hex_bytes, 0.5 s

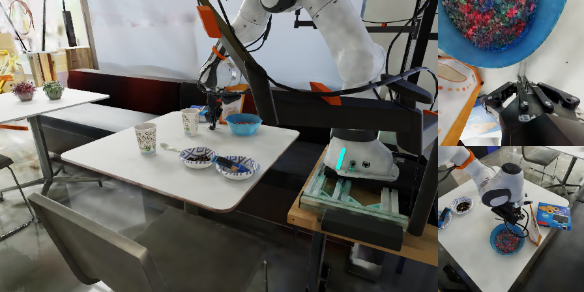R -32 444 1326, -9 100 4, -50 0 -87, 11. Camera 464, 0 38 93, 100 0 0

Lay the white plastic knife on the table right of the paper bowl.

8027FF804800800800FF1
